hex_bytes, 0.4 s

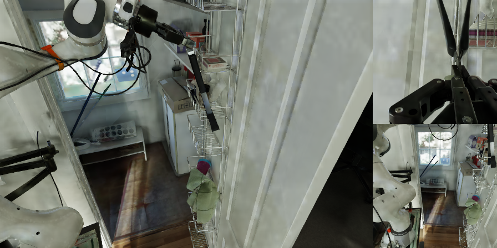R 11 167 668, 90 45 2, -6 8 99, 5. Camera 898, 0 56 83, 100 0 0

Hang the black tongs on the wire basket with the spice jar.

9B089C9918118057F3FF1
